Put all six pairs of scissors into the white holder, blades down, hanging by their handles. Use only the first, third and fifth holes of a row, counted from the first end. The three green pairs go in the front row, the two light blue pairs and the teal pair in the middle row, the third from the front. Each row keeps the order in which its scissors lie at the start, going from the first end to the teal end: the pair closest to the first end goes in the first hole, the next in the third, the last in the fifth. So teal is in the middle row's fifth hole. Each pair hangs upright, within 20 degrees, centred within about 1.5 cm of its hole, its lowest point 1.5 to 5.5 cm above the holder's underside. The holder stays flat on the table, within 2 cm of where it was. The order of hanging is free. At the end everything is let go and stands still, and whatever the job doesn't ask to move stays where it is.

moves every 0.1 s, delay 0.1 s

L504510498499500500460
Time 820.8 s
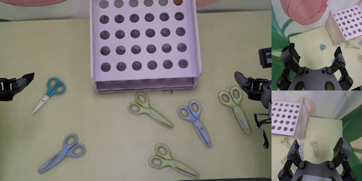C576 R573706319488558581598497517121e587701196 L430701317523557579596499472121e442697201

L507520497499501501460
L512529495497503501460
L512532495495503502460
L512533495493504503463
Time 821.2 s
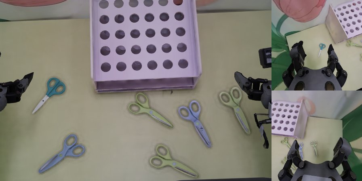C576 R573706319488558581598497517121e587701196 L432709316524559577596500470071e443697199

L512532495492506503478
L510532495491507504492
L508532496490507505500
L508532497490508505500e481497508
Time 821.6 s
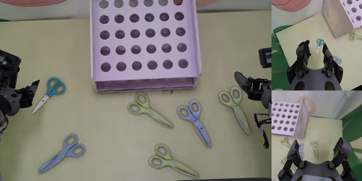C576 R573706319488558581598497517121e587701196 L437724314527571565592501462042e441697199

L507531498490508505500e478496510
L505531498489508506500
L505529498489508505500
L503526499491507505500
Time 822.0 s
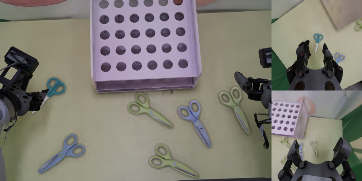C576 R573706319488558581598497517121e587701196 L439736313528581552588500453042e435696203

L502523500493505504500e483494512
L502513500496503502500e482494506
L500512499496503502500
L500513500497503502500
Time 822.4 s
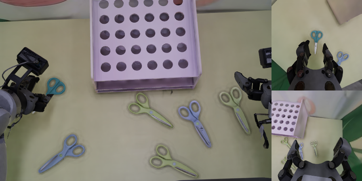C576 R573706319488558581598497517121e587701196 L440744312527586542585499447042e431694207

L500511500497503502500
L500509500
L500507501e490496502
L500508500499501501500e489496501
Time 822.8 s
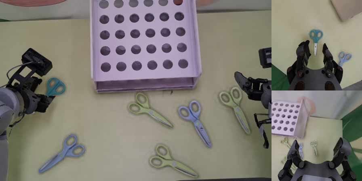C576 R573706319488558581598497517121e587701196 L441748312527588540584499445042e429693209

L499507499
L500506500
L499506500
L499505500
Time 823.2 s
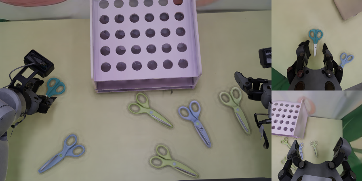C576 R573706319488558581598497517121e587701196 L441751312527588539583499444042e428693209

L500503500
hold
hold
hold
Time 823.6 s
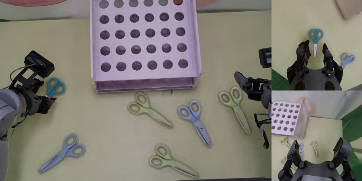C576 R573706319488558581598497517121e587701196 L441752312527588538583499444042e428693210

L500502502
L499505503
L499506503
L500504502
L500504502
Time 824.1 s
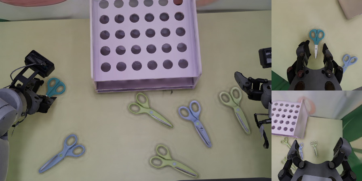C576 R573706319488558581598497517121e587701196 L440754313527588538583499444042e428693211

L500506502
L500506502
L501505501e495498502
L501505501e494498501
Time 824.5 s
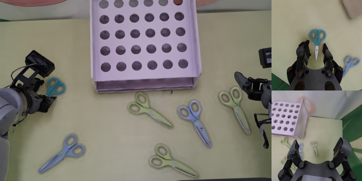C576 R573706319488558581598497517121e587701196 L441756314527588539583499444042e427692211

L499505499
L499504500
L499504500
L499503500
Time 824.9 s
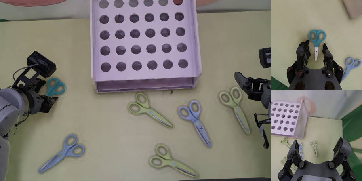C576 R573706319488558581598497517121e587701196 L440757314527588539583499444042e426692212

L499504499
L500500500
L500500500500500500500
hold
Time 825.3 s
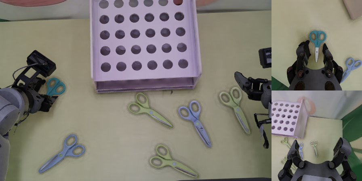C576 R573706319488558581598497517121e587701196 L440757315527588539583499444041e426692212

hold
hold
hold
R489501497500499500460 L499500497499500500460
